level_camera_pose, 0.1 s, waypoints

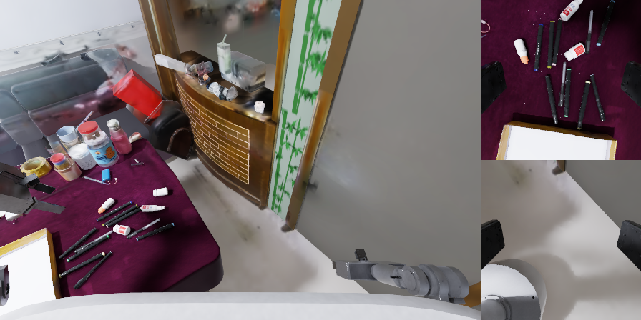R 372 822 300, 0 90 43, 100 1 -2, 94. L -587 588 417, 31 90 30, 70 0 -72, 94. Base. Head 0 45. Camera 874, -1 71 71, 100 1 0
R593705325500590543600501498094 L353647354531590530570500428094 B500500500 E500500

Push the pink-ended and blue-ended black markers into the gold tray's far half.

R593705325500590544600501498094 B508494490
